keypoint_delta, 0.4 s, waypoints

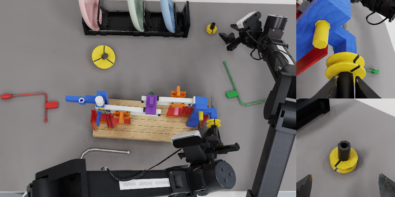R 332 792 651, -54 50 68, 78 -1 62, 62. L 212 708 232, 40 36 84, 72 -69 -4, 15. Camera 853, 4 91 42, 100 -4 0

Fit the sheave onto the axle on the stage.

R496519505500501497491503494 L501500498489512500511490499
